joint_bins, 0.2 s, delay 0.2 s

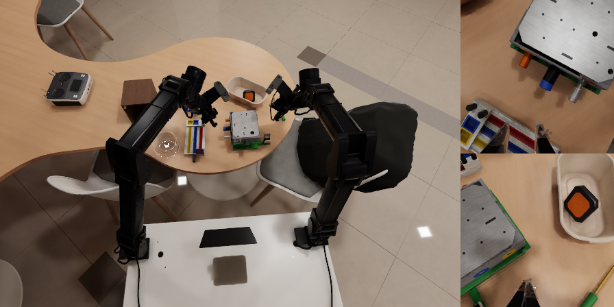R joints 1 104 86 -37 -33 -40, 458 -202 157, 44 55 -71, 78 -62 0, 0. L joints -30 122 119 -62 13 34, 427 26 168, 24 -40 -89, -90 -44 -4, 20. Camera -139 -7 927, 47 -2 -88, -7 -100 -1

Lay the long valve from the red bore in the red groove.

128 128 128 128 128 128 0 124 133 126 127 130 144 60
